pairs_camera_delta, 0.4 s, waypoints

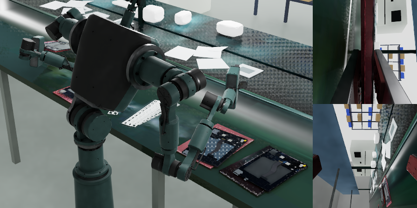R 332 -113 2126, 28 -45 85, 0 88 47, 86. L -602 -301 2748, 15 -26 95, 14 -95 -28, 9. Base. Head 52 52. Camera 1126, 0 -88 -47

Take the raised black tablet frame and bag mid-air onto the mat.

R: position x=+0 y=+0 z=+0 rotation rx=+0.1 ry=+0.0 rz=+0.0 grip=-1 | L: position x=-41 y=+31 z=-35 rotation rx=-2.3 ry=-6.1 rz=-4.4 grip=-9 | base forward=+0 left=+0 turn_left=+0.0
